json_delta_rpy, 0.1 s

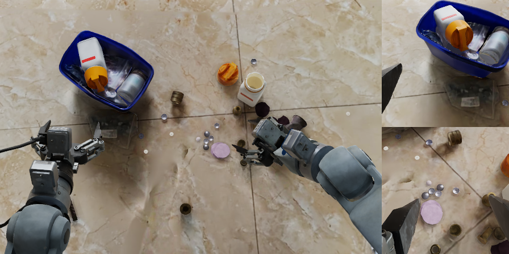R 382 -139 145, 45 52 -72, 79 -61 5, 66. L 417 223 226, 80 -10 -59, -13 -99 0, 101. Camera 128 -2 1329, 23 -2 -97, -8 -100 0

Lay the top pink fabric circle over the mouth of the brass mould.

{"right": {"position": {"x": -2.3, "y": 5.4, "z": -8.5}, "rotation": {"roll": -0.7, "pitch": 0.8, "yaw": 4.3}, "grip": 0.53}}
